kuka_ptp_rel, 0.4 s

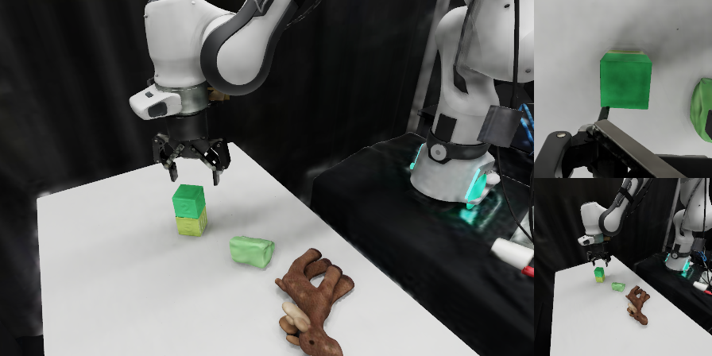R joints -24 20 2 -121 -2 142 -70, 542 -216 150, 0 0 -100, -77 64 0, 85. Camera 701 343 537, -42 -71 -56, -86 52 -1

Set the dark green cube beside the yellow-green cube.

PTP_REL {A1 -0.90, A2 2.18, A3 -0.20, A4 2.75, A5 0.00, A6 -0.64, A7 -1.28}
